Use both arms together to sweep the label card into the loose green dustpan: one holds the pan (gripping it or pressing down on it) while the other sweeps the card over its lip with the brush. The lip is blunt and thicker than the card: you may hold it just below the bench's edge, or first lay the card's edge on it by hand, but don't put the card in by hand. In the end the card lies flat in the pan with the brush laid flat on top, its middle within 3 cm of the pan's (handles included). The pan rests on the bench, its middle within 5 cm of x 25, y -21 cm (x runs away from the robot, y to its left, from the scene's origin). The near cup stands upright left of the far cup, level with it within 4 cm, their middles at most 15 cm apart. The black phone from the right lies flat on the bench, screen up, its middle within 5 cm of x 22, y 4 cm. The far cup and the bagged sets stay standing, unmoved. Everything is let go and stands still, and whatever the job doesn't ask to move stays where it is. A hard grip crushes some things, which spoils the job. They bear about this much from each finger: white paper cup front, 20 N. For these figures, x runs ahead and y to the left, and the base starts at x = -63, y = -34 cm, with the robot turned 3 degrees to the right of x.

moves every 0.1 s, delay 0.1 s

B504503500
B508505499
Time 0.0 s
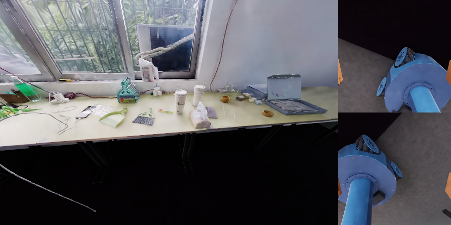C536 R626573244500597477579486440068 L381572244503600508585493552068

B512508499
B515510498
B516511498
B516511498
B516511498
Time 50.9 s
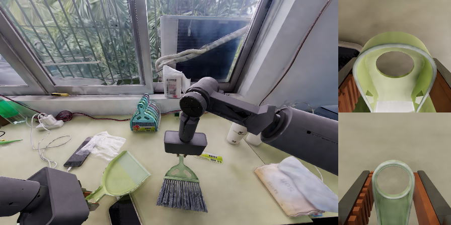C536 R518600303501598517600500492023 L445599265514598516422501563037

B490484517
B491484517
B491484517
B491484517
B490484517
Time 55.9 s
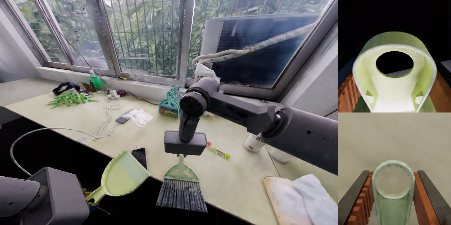C536 R518600303502598517600500492023 L445599265514598516422501563037

B490484517
B490484517
B490484517
B490484518
B490484518
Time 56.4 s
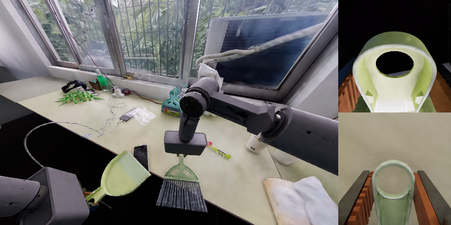C536 R518600303502598517600500492023 L445599265514598516422501563037

B490484517
B490485517
B490485517
B490485517
B490484517
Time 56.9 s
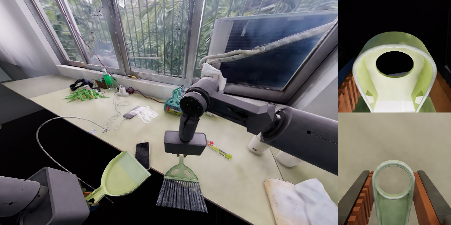C536 R518600303502598517600500492023 L445599265514598516422501563037

B490484517
B490484518
B491484517
B491484517
B491483517
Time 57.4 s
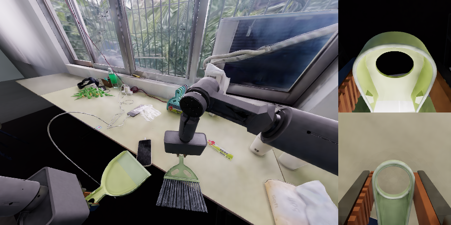C536 R518600303502598517600500492023 L445599265514598516422501563037

B491483518
B491483518
B491483517
B491484517
B491483517
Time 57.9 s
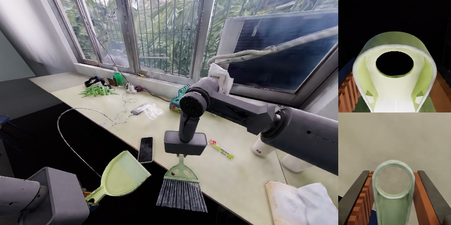C536 R518600303501598517600500492023 L445599265514598516422501563037

B492483517
B492483517
B492483517
B491484517
B491484518
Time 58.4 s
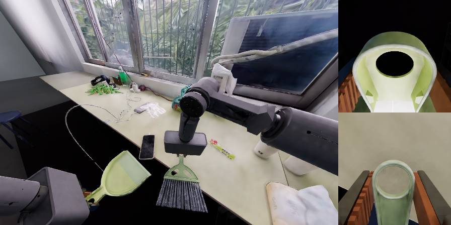C536 R518600303502598517600500492023 L445599265514598516422501563037

B491484518
B491483518
B491483517
B491483517
B491483517
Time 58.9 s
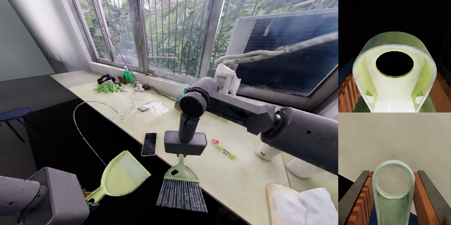C536 R518600303502598517600500492023 L445599265514598516422501563038

B491483517
B491483517
B491483517
B494488513
B496492508
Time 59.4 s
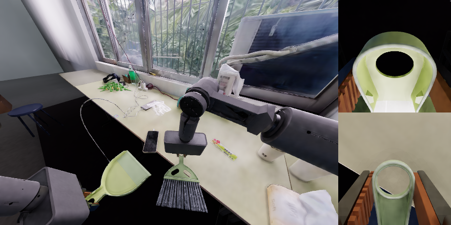C536 R518600303502598517600500492023 L445599265514598516422501563038

hold
hold
hold
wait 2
R517498508502504499490 L510501498
R534495515504508498490 L520501495
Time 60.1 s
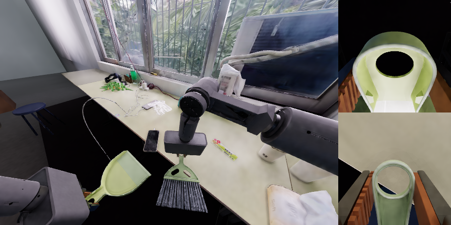C536 R519600304502598518600500491023 L446600264514598516422501562038

R553492523506513497490 L531502493
R564491528507516496490 L537502492
R569491530507517495490 L540503491
R568491529507517495490 L540503491
R568490529507517496490 L540503490
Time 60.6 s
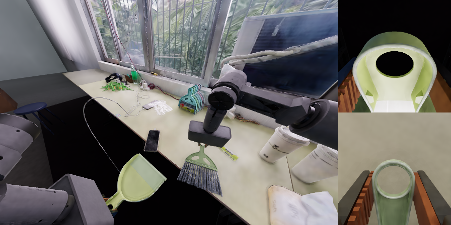C536 R555595320517594528591495460023 L467601260514598516422501562038

R568490528507517496490 L540502490
R568491528507518496490 L539503490
R567491528507517496490 L539504490
R567491528507517495490 L538507489
R567491528507517495490 L537511487
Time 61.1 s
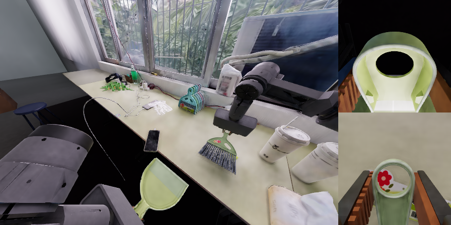C536 R590590335535588532574496433023 L487603256514598517422500562038

R567491528507517496490 L532518484
R567491528507517496490 L528523482
R555492522506514496490 L521522484
R544494517505512497490 L516518487
R522497509503506499490 L508510493
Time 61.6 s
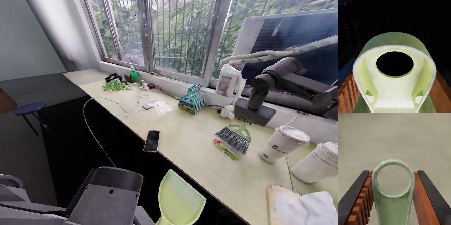C536 R618586347547582531554500416023 L498613249514598517422501563038

R505499503 L502503498
hold
hold
hold
hold
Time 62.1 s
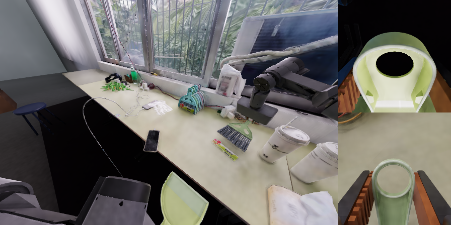C536 R618586348548582531554501416023 L499613248514598517422501563038

R499507503500498500490 L505498503
R499514506500496499490 L509496506
R499518505500496499490 L510496506
R500520503 L510496506
R492514495 L506497504
R483508488 L502499501
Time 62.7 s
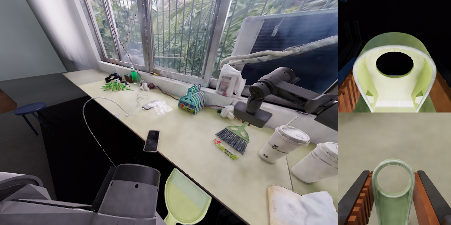C536 R617594349547582534558500418023 L503612251514598517422500562038

R485504477499508500490
R490501469499516500490
R486500468500516500490
R483500469500515500490
R478500474500513500490
